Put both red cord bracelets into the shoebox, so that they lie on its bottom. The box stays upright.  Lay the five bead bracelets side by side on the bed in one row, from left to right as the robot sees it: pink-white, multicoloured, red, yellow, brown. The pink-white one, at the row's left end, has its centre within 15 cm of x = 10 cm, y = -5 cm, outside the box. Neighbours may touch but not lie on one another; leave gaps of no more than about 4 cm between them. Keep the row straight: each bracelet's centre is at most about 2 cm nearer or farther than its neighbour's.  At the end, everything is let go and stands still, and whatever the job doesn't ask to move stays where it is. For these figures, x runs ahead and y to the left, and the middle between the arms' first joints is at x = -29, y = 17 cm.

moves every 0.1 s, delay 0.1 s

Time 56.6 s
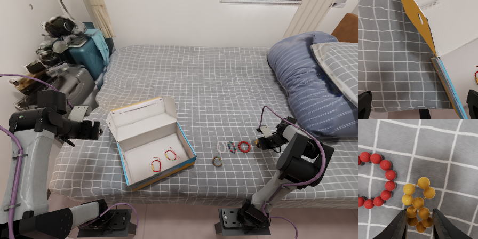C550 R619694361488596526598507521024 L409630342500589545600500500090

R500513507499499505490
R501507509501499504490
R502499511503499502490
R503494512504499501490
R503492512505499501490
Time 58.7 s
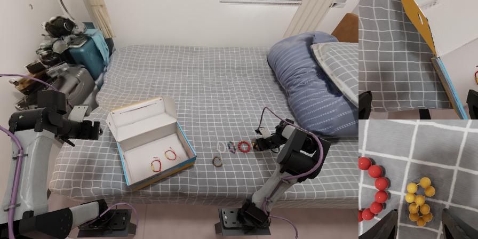C550 R618694362484595529597509523042 L409630342500589545600500500090

R445460480507504492500
R430479479503506494500
R425498475500508496500
R428506473500510497500
R433505475503510496500
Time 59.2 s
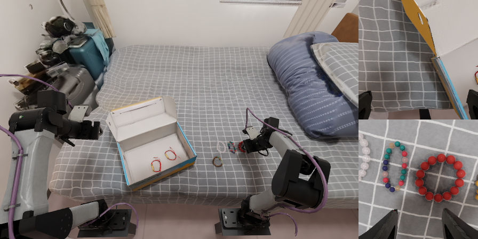C550 R588686352488595530597504525042 L409630342500589545600500500090

R436503479506508497500
R446507482504506497496
R456513484502505497500
R475518489498505497500
R488522492496505496500
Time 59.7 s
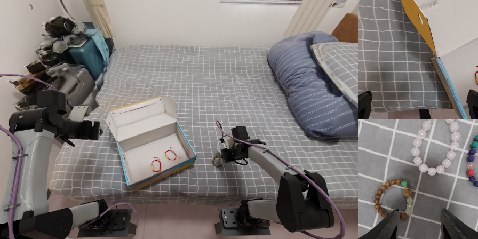C550 R562690343489595528596503529039 L409630342500589545600500500090

R499516498498506496500
R503510499500505497500
R503503501502504497500
R502501502503503498500
R502501502503502498500
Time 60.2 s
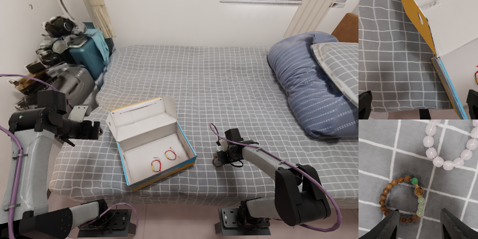C550 R562693342491597524597503525039 L409630342500589545600500500090

R502501501503502498500
R502501501502501498500
hold
R501498502
R500498501
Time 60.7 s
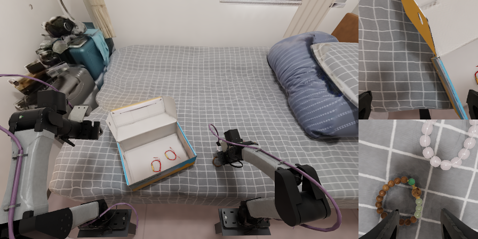C550 R562694342493596526597500524039 L409630342500589545600500500090

hold
hold
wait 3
R500505500498500500500
R500509501497499500500
R499514501494499499500
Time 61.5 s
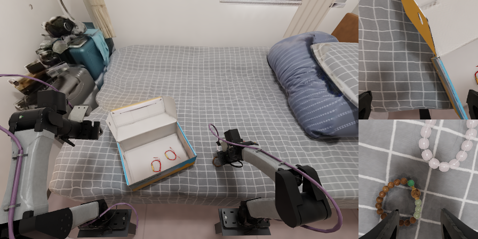C550 R562694342493596527597500524039 L409630342500589545600500500090

R499518501492499499500
R500516502493500499500
R499511505495500499500
R498505508
R498503509
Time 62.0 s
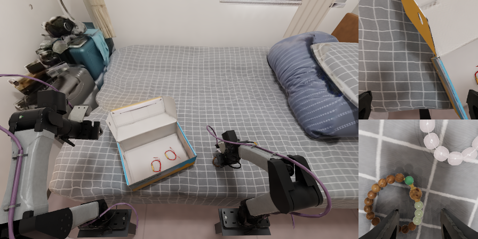C550 R562701341495598517597501524039 L409630342500589545600500500090

R498501507
R498500507
R499500506
R499500506
R499500505
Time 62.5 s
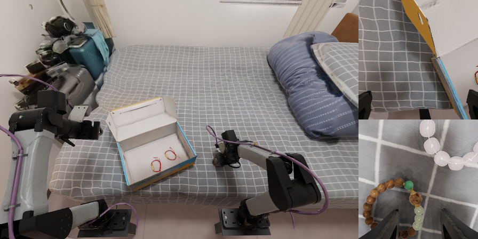C550 R562701341495598518597501524039 L409630342500589545600500500090

R499500505
R499500503
hold
hold
hold
